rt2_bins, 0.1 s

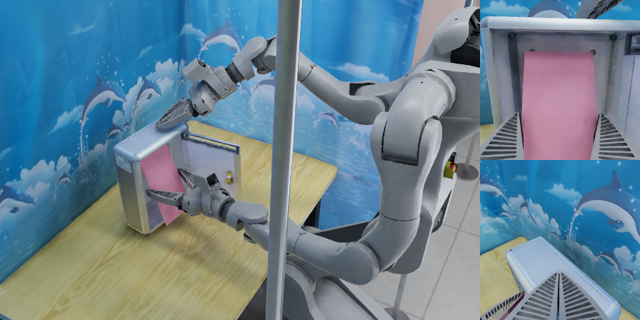R 690 115 302, 60 58 -55, 70 -71 1, 0. L 653 159 149, 98 -15 -14, -15 -99 1, 111. Camera -222 1163 1206, 42 -68 -60, -85 -53 0

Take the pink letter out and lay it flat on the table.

0 128 128 128 128 128 128 255 113 132 128 129 136 128 23
